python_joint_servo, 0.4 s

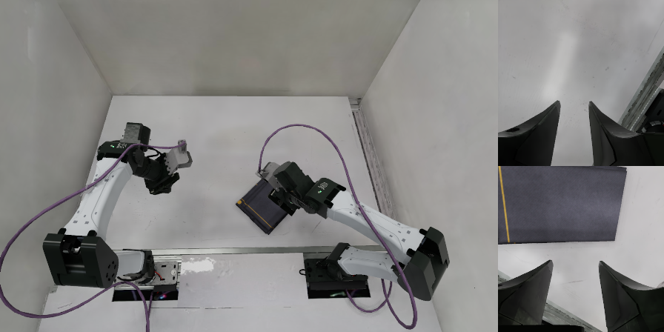R joints 46 66 50 -44 14 -11, 211 -159 142, 50 17 -85, 72 -63 30, 54. L joints -6 75 67 -68 27 60, 243 233 174, 17 -46 -87, -93 -37 1, 32. Camera -133 8 955, 49 -4 -87, -3 -100 3
right.servo_j([0.801, 1.147, 0.875, -0.777, 0.247, -0.190])
right.gripper.move(0.054)
left.servo_j([-0.108, 1.316, 1.175, -1.179, 0.479, 1.051])
left.gripper.move(0.032)

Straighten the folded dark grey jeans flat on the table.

right.servo_j([0.609, 1.150, 0.946, -0.855, -0.097, -0.325])
right.gripper.move(0.060)
